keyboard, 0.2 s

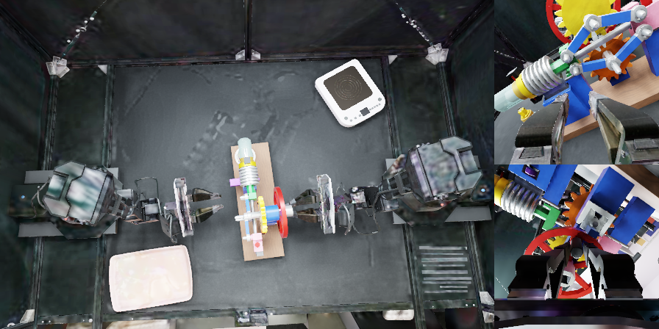R 109 944 109, -99 1 -15, 14 50 -86, 15. L -79 951 128, 99 -1 13, 11 50 -86, 19. Camera 1053, 0 97 23, 100 0 0

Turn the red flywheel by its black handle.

R> x15 L> z2
